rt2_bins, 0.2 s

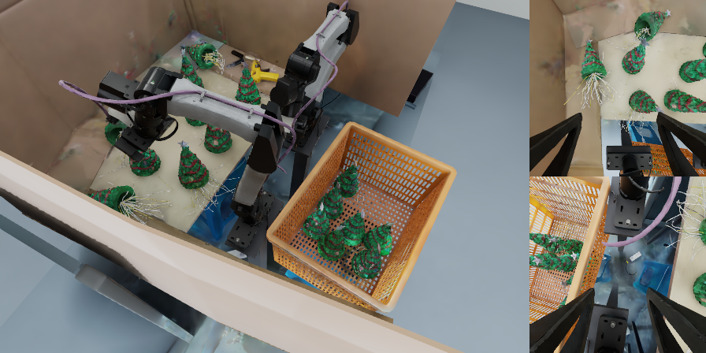R 1 -20 146, -7 45 -89, 99 16 0, 62. L 278 259 301, 44 -1 -90, 1 -100 1, 90. Camera -235 586 968, 24 -48 -85, -89 -45 0

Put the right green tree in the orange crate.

0 168 129 144 138 128 83 77 128 128 128 128 128 128 0
